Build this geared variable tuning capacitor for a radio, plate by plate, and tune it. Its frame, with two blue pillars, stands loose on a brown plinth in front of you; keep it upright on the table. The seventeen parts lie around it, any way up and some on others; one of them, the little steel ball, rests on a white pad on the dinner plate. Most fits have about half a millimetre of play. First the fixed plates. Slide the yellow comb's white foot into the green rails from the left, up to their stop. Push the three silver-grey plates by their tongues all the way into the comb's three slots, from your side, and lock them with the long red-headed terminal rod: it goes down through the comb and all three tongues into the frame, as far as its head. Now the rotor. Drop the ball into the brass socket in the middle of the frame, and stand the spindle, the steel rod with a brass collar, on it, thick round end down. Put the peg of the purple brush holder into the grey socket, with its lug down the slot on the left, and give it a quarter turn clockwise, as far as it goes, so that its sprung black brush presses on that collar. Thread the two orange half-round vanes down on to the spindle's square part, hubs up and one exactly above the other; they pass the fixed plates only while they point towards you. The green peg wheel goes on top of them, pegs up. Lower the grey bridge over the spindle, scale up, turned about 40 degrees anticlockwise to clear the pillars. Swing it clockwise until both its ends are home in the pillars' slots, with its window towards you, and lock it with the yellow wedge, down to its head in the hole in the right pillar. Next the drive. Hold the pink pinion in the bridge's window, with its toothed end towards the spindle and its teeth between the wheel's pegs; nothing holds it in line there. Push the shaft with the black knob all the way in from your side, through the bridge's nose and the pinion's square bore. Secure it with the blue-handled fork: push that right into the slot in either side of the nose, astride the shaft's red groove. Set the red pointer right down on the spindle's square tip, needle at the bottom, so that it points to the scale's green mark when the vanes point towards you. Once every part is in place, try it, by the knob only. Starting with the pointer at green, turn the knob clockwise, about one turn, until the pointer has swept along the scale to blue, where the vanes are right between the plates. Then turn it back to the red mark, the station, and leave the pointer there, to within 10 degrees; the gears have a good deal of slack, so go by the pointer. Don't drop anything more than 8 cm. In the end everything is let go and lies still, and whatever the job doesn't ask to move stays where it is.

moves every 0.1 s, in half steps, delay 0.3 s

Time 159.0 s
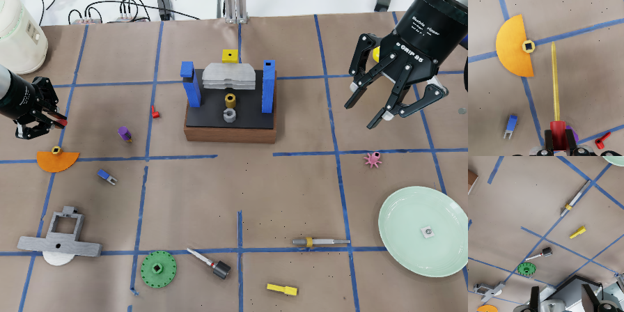C565 R542613318457583465561498421043 L399656348513597518519480596015

L538476517498492484490
L520488510498496492490
L510496504
L506500502
hold
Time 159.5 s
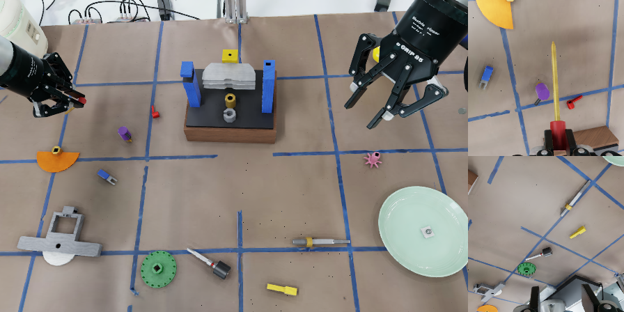C565 R542613318457583465561498421043 L412647353528594519507479597015

hold
hold
hold
hold
hold
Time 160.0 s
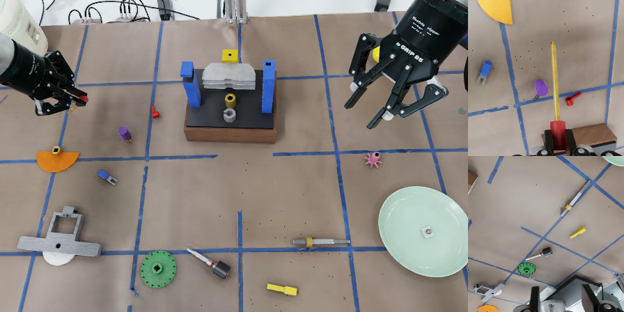C565 R542613318457583465561498421043 L413647354529594518506479598015

hold
L502498506502498500490
L514494520504494496490
L535490541506488490490
L561484567510482482490
L590476590511474474490
L618468610513470466490
L645460621513466458490
L667452627511464452490
L687446624509464444490
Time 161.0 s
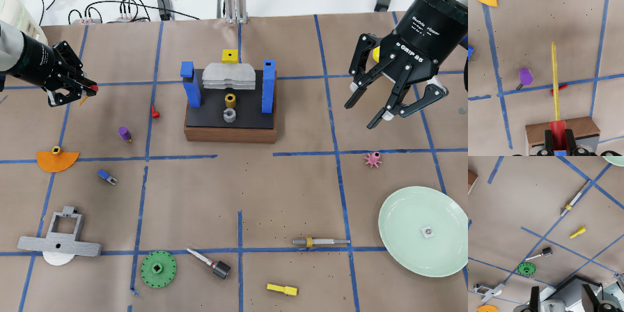C565 R542613318457583465561498421043 L419645361534591524497476597015

L700442616505468438490
L710438602501472434490
L714438584497476434490
L711440564493482434490
L701442546489486438490
